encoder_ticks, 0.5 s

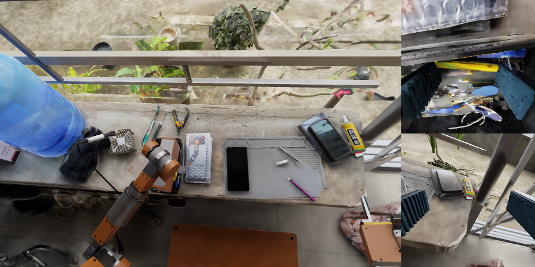R joints 70 -69 -83 -118 14 29 -8, 392 -401 143, 94 -1 -35, 10 -96 27, 88. L joints -110 -93 126 -93 -10 111 57, 459 229 22, -1 1 -100, -100 9 1, 59. Camera 304 33 870, 34 12 -93, 8 -99 -10
2840,1262,1104,703,2204,2377,1957,88,797,991,3477,993,1936,3309,2694,59

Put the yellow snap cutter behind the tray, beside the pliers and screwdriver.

2838,1264,1104,706,2204,2372,1957,88,783,991,3469,953,1927,3354,2689,54
